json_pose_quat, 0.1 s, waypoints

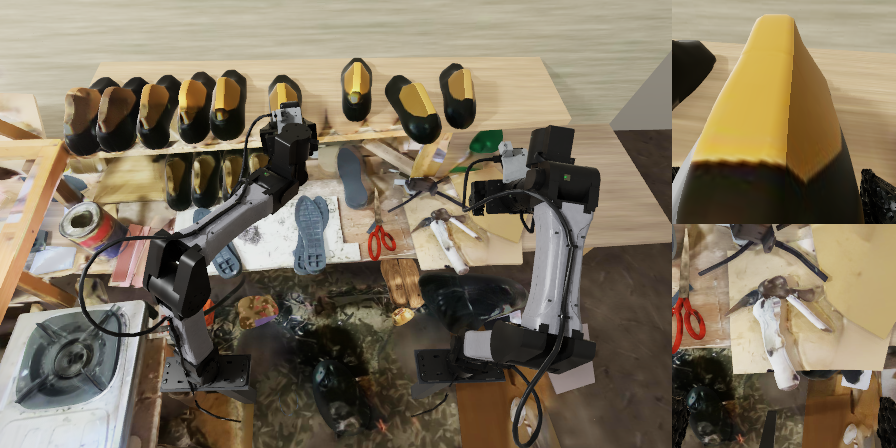R 275 -350 311, 49 1 -87, 1 -100 -1, 94. L 506 97 318, 97 14 -17, 14 -99 -1, 82. Camera -162 -3 952, 52 -1 -85, -3 -100 0
{"right": {"position": [0.275, -0.350, 0.311], "rotation": [0.005, -0.967, -0.005, -0.253], "gripper": 0.094}, "left": {"position": [0.506, 0.097, 0.318], "rotation": [0.051, -0.765, -0.050, -0.640], "gripper": 0.082}}

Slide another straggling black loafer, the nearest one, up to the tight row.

{"right": {"position": [0.275, -0.351, 0.311], "rotation": [0.004, -0.967, -0.005, -0.253]}, "left": {"position": [0.528, 0.171, 0.320], "rotation": [0.033, -0.770, -0.024, -0.636], "gripper": 0.057}}
